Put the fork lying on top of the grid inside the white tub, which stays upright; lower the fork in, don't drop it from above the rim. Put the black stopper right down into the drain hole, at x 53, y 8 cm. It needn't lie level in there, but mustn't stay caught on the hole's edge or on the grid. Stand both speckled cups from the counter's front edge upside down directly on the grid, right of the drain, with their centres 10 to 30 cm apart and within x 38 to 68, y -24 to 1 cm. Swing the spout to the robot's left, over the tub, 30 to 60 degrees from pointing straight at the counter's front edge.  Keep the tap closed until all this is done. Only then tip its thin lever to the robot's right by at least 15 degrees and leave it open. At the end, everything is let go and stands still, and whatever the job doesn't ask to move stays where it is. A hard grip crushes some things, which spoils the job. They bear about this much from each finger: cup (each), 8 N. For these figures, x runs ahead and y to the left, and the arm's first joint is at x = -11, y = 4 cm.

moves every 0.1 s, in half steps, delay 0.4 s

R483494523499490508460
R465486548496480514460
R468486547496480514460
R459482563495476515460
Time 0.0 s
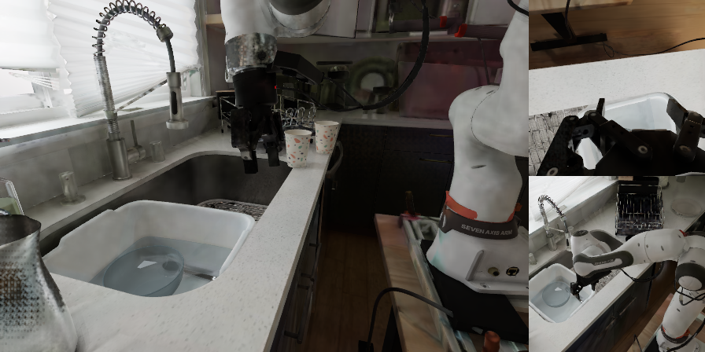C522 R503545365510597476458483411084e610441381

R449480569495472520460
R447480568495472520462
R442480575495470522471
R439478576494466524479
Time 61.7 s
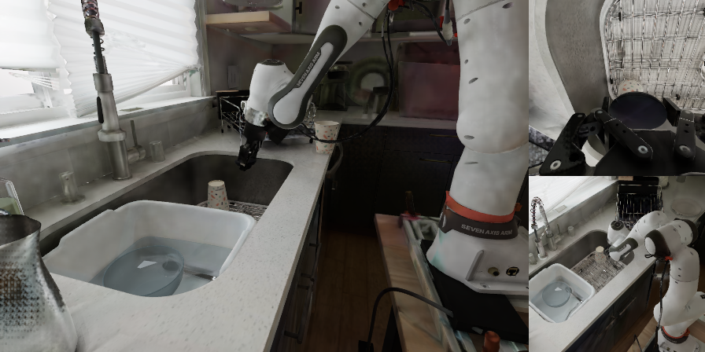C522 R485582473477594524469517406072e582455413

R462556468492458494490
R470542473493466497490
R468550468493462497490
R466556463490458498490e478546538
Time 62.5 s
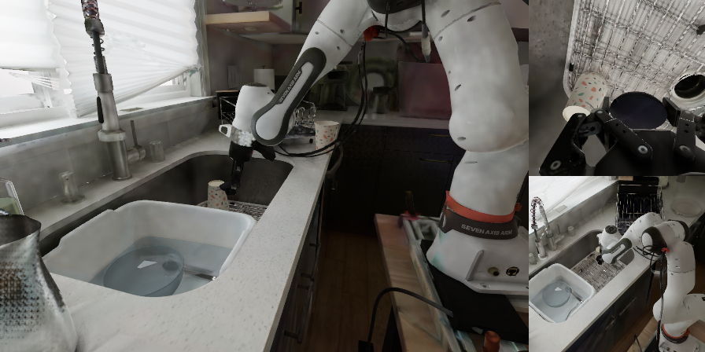C522 R474598462475597508511511401072e575466425

R475548458490464502490
R474552451488458503490
R480540462490466502490
R478544453489462504490
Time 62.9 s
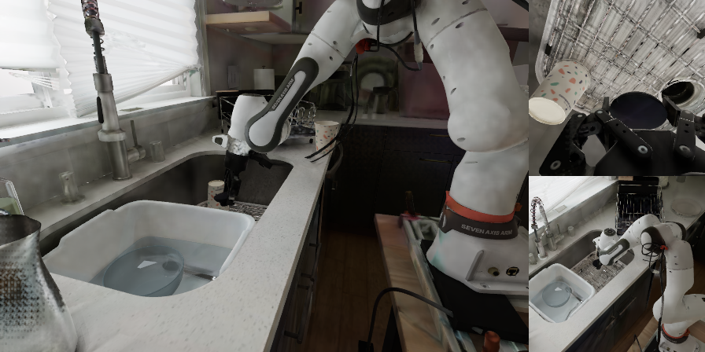C522 R469607455474596498531506405072e572473430

R476548445489458506490
R482538457491466505490
R482540448489464506490
R481542441488458508490
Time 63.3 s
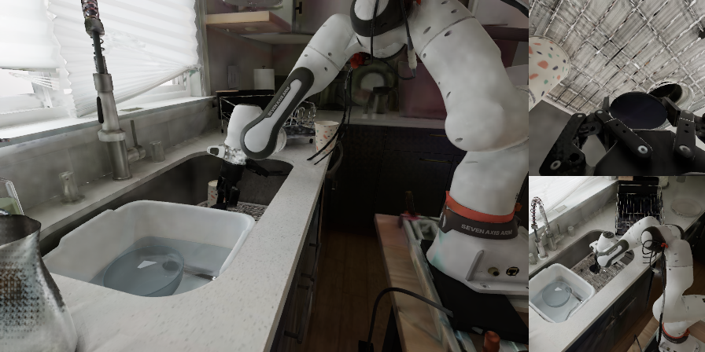C522 R466613448473596488548503412072e571480436

R485532451490466507490
R483536444489464510490
R485540436488460512490
R489534442490466508490
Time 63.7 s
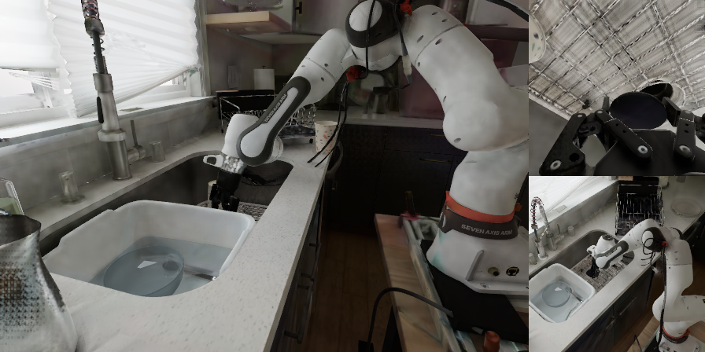C522 R464618441473594479561500421072e571486440

R487526433489466510490
R486518424488464512490
R488510424489466510490
R490522430489468510490
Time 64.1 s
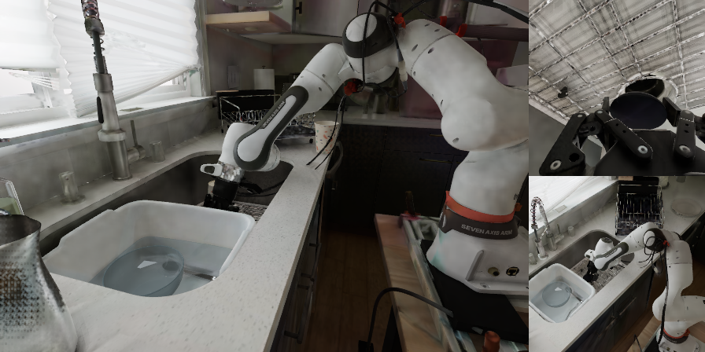C522 R461623432472591468573499432072e571494444

R491534441491472509490
R494536455493478506490
R497542472497484503490
R498542486499490502490
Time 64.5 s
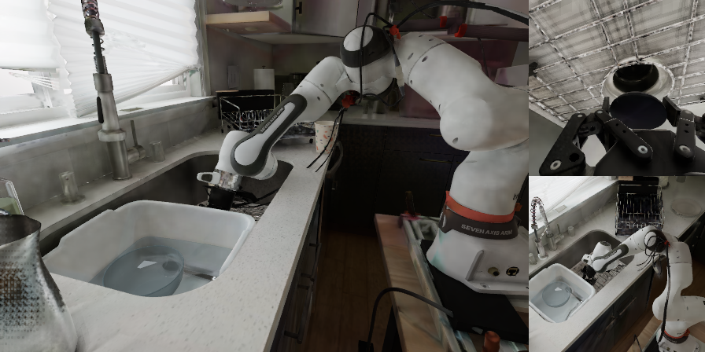C522 R459625420473586457583499444072e571502447

R499540493502492501490
R500536496503494499490
R500530496504494500490
R502528496505494498490
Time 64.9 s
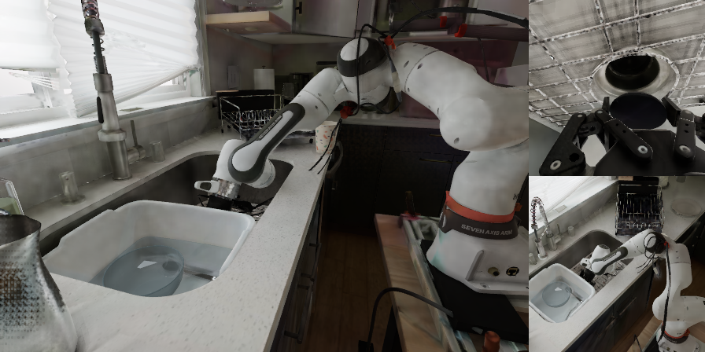C522 R458630416473584453586499449072e571508449

R503528499507494499490
R503530499507494499490
R503532499507494499490
R501530498507494499490
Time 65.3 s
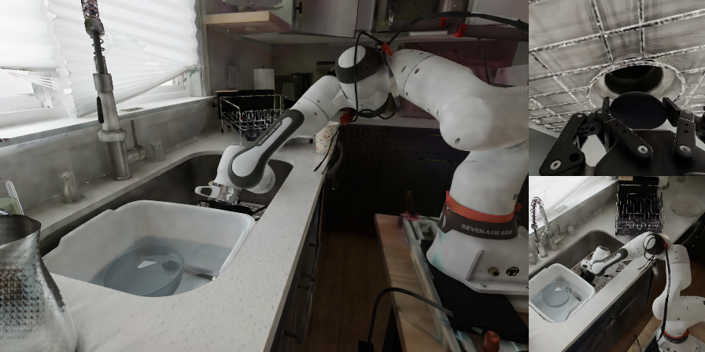C522 R458633416472583452586499449072e570511449

R501524498507494499514
R501518498507494499507
R501514498507494499507
R501514498507494499500
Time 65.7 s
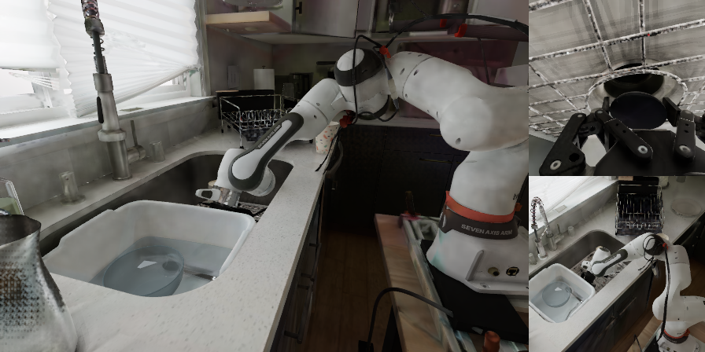C522 R458635416473583452586498449072e570513449

R501514498507494499500
R502512496507494499500
R501508498504496500500
hold
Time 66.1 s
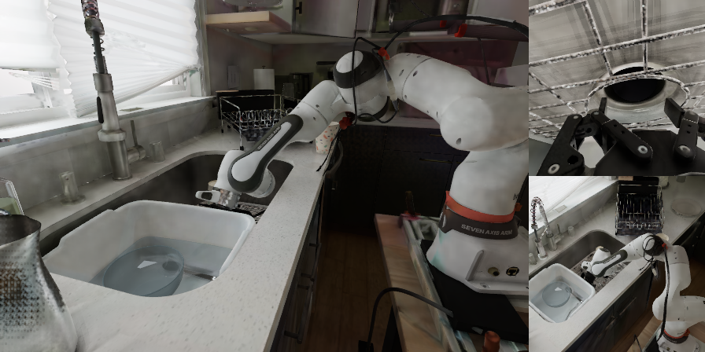C522 R458636416473583452586498449079e569513449

R502498505
R504498506
R503496503
R504496502
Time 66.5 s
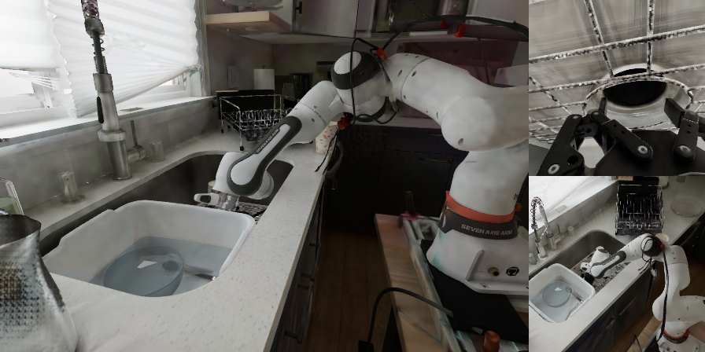C522 R458638415474585453587499451079e568514448

R503496499
R504496500
R504496500
R504496500
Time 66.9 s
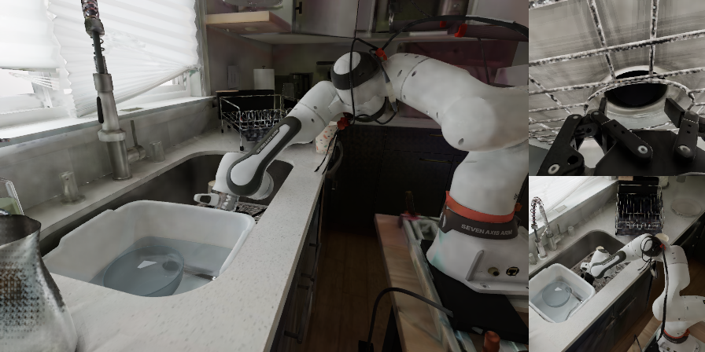C522 R458638416474585454587500451079e568514448

R504496500
R504496500
R505496498
R503498497
R502498496
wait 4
R503480508504508491500
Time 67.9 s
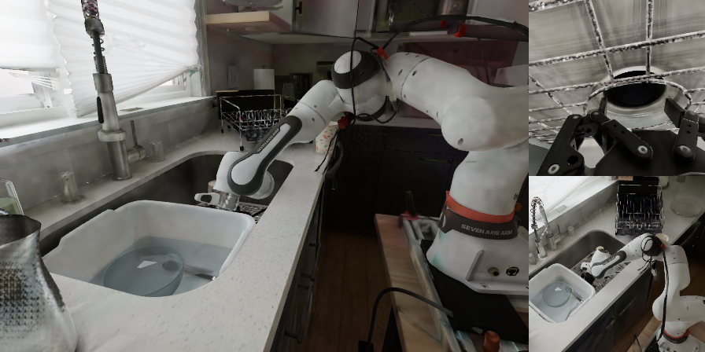C522 R459638416474585454587500451079e568513448

R507462519511514481500
R515444529518524471500
R526432536522530462500
R536430536524534456505
R544430538523536453505
R552432536523538453500
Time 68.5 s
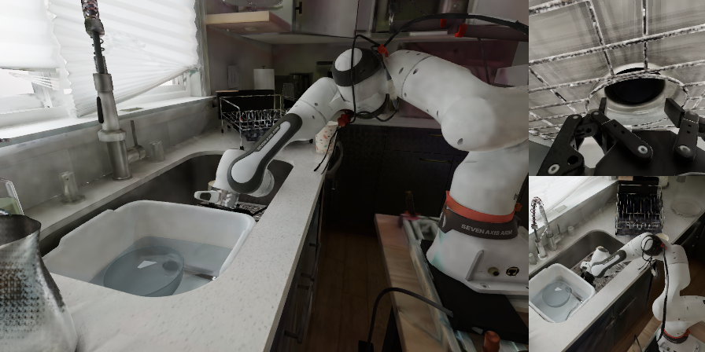C522 R459634418475587457585497447079e568508446

R557434534521538453500
R563432531519540454500
R565430527516542455500
R570424525513544456500
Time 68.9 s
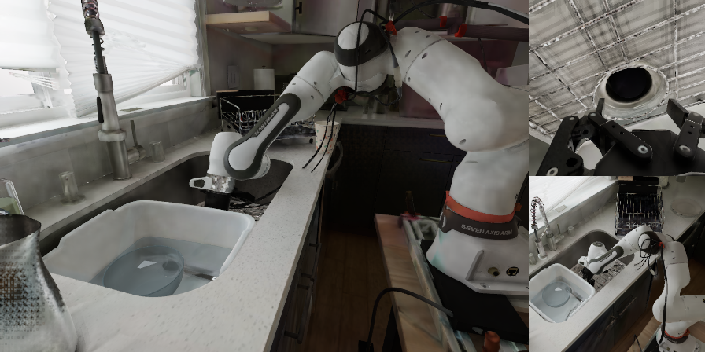C522 R464624424489595471572487432084e565492438

R573418522511544457500
R578410517505544459500
R579406514503546460500
R582400508499546462500
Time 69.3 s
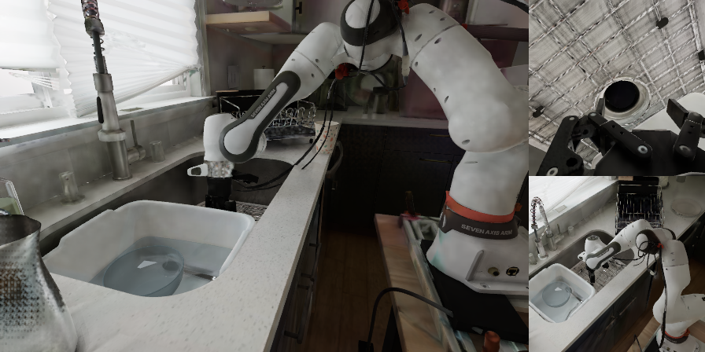C522 R472615429503598479556481420084e566482432

R585396506497548463500
R587392502491548465500
R590390499488550468500
R588392496482550472500
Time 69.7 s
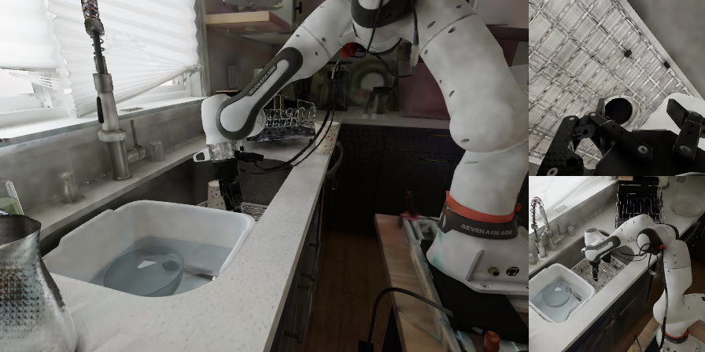C522 R482602433518596479534474409084e569472426

R587392493481550474500
R585396488478550477500
R580398483474550480500
R577406480472550483500
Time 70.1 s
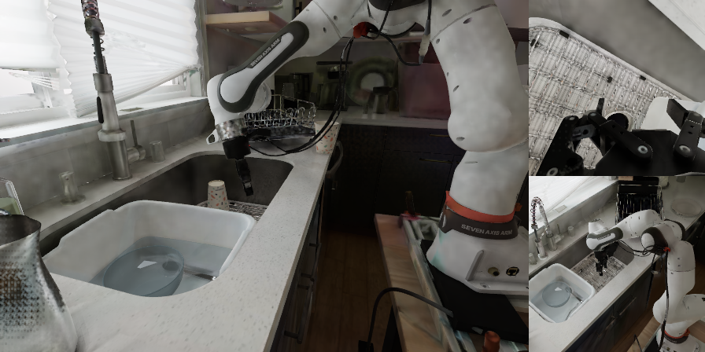C522 R495586435527592470507467406084e576464422

R573412478472548485500
R572422477469548486500
R568428476468546488500
R566436475466546489500
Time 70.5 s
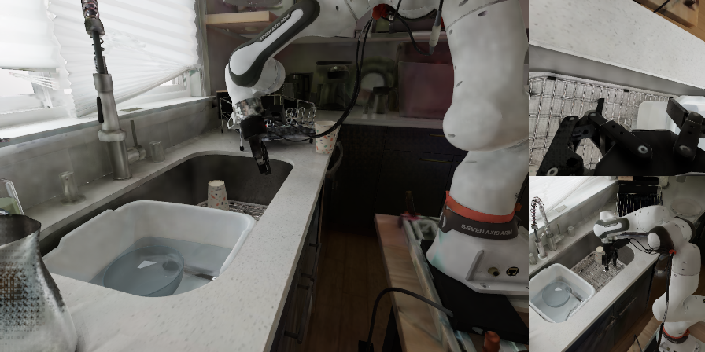C522 R508571436526584453480457412084e584457419

R562442475465546491500
R557446475463546494500
R554448478463546494500
R539456481469538497500
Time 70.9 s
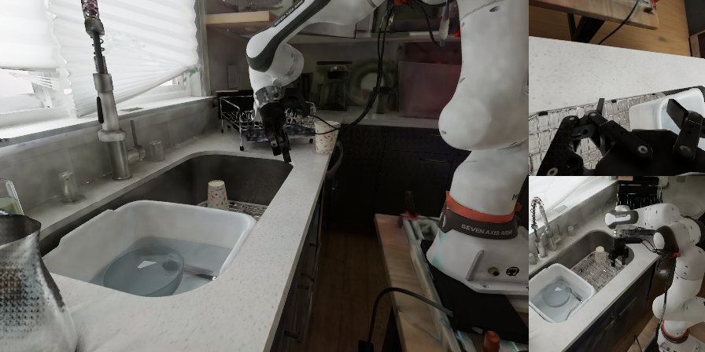C522 R519561435518575436458447426084e591453416

R525464483475528497500
R513470482481520498500
R506472483483516499500
R505472485485514500500
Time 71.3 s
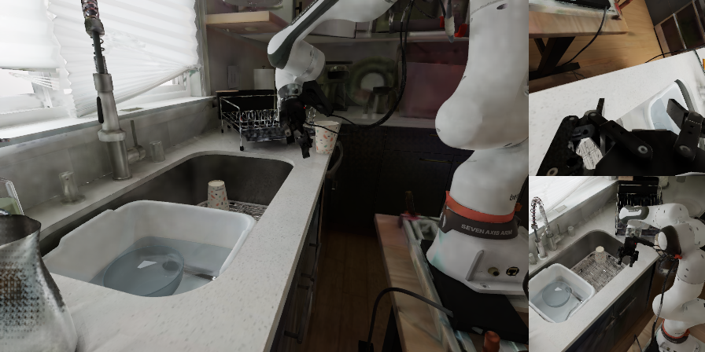C522 R530555433502561421441437449084e597450414

R506472487485516500500
R502474490487512499500
R497476492489508500500
R493478492492506499500
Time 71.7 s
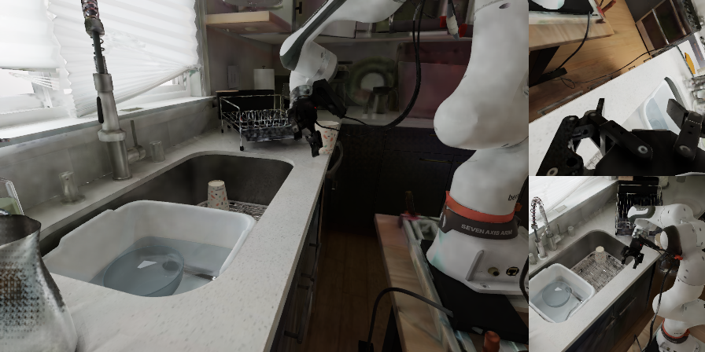C522 R533553432496556417437434458084e599449413

R488480492494504499500
R488480492494504499500
R488482492494502499500
R491484496
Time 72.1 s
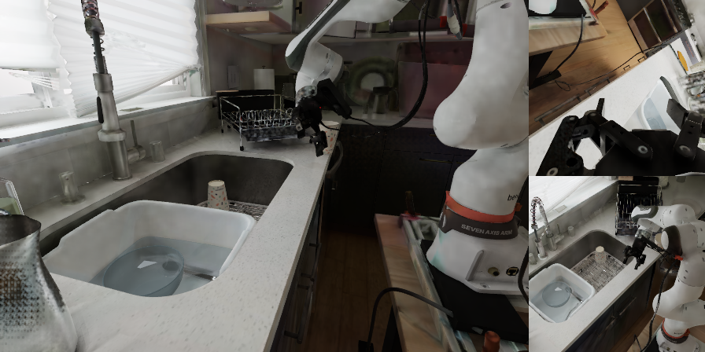C522 R534553432494554416436433462084e600449413

R492490499
R493494501
R495496502
R497498503
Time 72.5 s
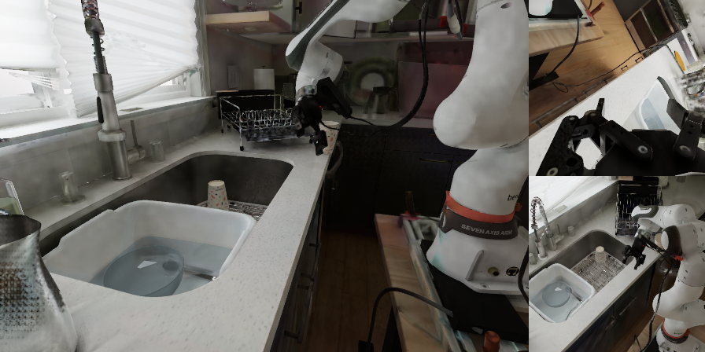C522 R534551431493552415435433464084e600448412

hold
hold
hold
hold
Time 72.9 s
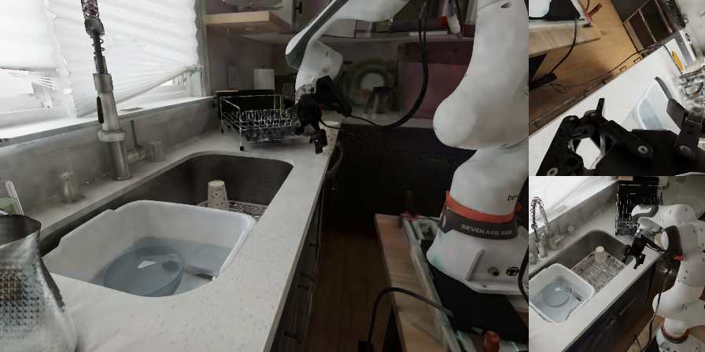C522 R533550431493552415435433465084e600448412

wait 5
R514494502489512500500
R530484501480526500500
R542476504471538502500
R552476506466544502500
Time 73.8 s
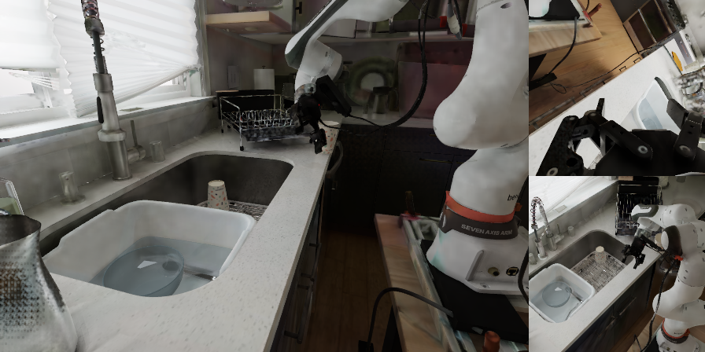C522 R533550431493551414435432465084e600449413

R553478509463546503500
R551478510465546504500
R545480516465546504500
R540482523466546502500
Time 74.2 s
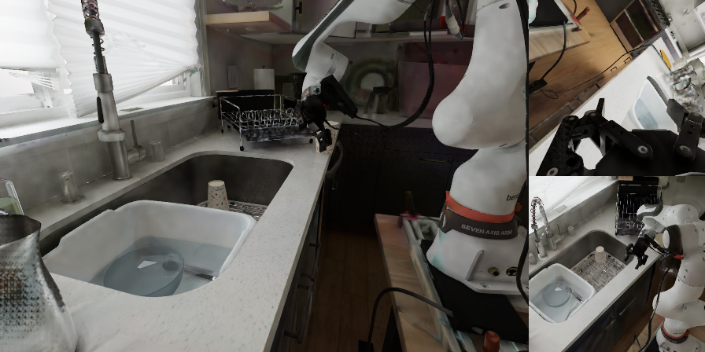C522 R538547433479538410431429486084e603449414

R539486531465546504500
R538490537465544504500
R538494543463544505500
R538496548463546505500
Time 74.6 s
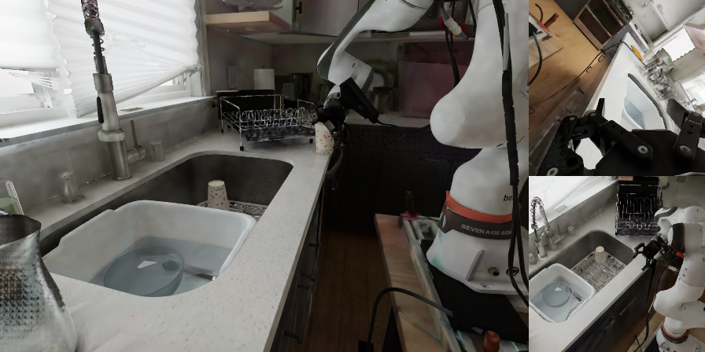C522 R545544436461524411432428511084e607449417

R535500553462546507500
R536502556462546507500
R537504558462544507500
R537508563462544507500
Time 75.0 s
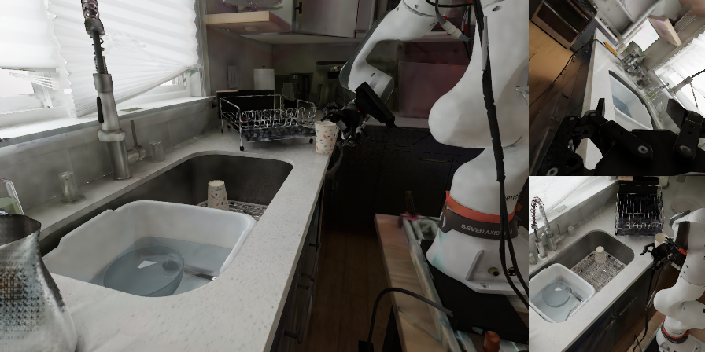C522 R552542444440506420440431541084e613452422

R537510565464544508500
R538512567464544508500
R539516570462544507500
R540518571462546507500
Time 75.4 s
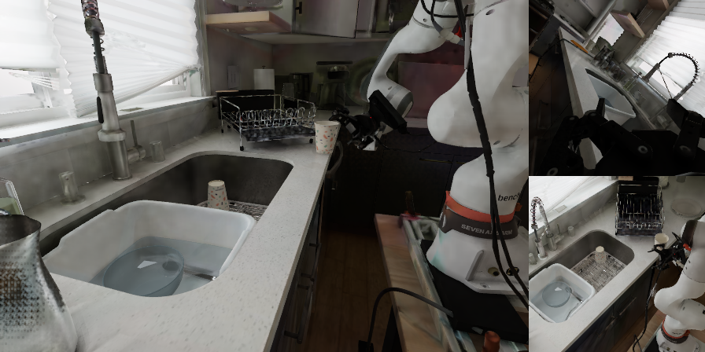C522 R557543452426492434452438562084e618455428

R540522573462546507500
R539524575462544507500
R538526576463544510500e525534531
R536530580463544510500e522534530
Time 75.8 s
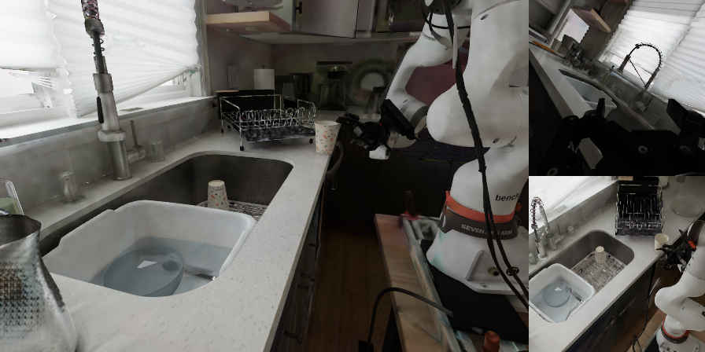C522 R563545463414478454469449581084e624460434

R533534583463544510500
R528538583463542510500
R520528557473530507500
R514530557473528507500
